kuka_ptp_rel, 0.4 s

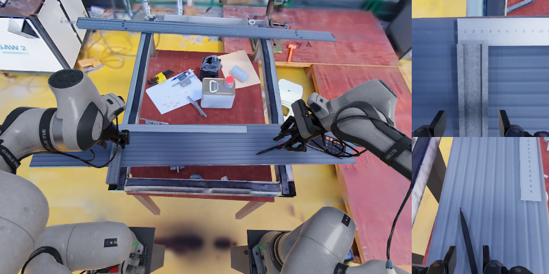R joints 50 -51 -62 -151 -11 116 -91, 352 -276 278, -7 54 -84, 99 12 -1, 32. L joints 6 -41 -5 -160 -3 119 0, 318 310 276, 0 2 -100, 4 -100 -2, 60. Camera -4 17 1014, 45 -3 -89, 2 -100 5

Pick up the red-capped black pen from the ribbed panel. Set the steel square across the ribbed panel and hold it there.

R: PTP_REL {A1 5.99, A2 1.94, A3 -3.84, A4 3.42, A5 -1.02, A6 -3.43, A7 -7.82}
R: GRIP(32.2)
